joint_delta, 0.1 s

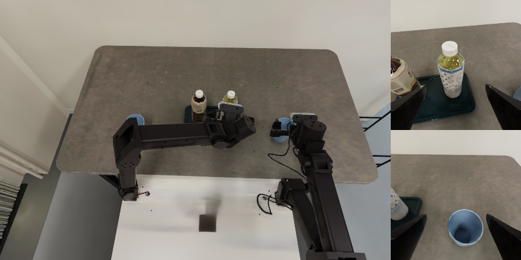R joints 0 29 29 -28 0 0, 251 -303 190, 86 0 -51, 0 -100 0, 87. L joints -71 104 82 -26 -50 -41, 272 -83 200, 85 -15 -51, -18 -98 0, 89. Camera -188 21 927, 47 3 -88, 4 -100 -2

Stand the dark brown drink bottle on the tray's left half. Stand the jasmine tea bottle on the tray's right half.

R500500500500500500501 L492493507469487483500
